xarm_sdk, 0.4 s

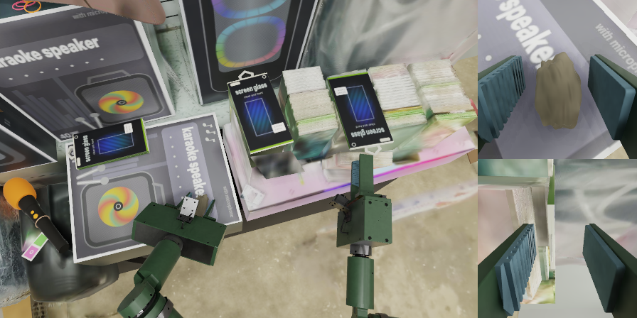R 664 -393 127, 92 -39 2, -1 1 100, 35. L 697 -74 19, 57 -35 -75, -53 -85 -1, 47. Base. Camera 526 -115 713, 33 -9 -94, -26 -97 0
right.set_servo_cartesian([663.7, -393.4, 127.2, 89.0, 0.2, 67.3])
right.set_gripper_position(348)
left.set_servo_cartesian([697.3, -73.6, 19.3, -179.5, -41.8, -32.5])
left.set_gripper_position(462)
base.move(0.0, 0.0, 0.0)

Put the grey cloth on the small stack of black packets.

right.set_servo_cartesian([663.5, -392.5, 124.5, 89.6, 0.3, 67.2])
right.set_gripper_position(356)
left.set_servo_cartesian([697.2, -73.5, 19.4, -179.5, -41.9, -32.6])
left.set_gripper_position(253)
base.move(-0.1, -0.2, 0.0)
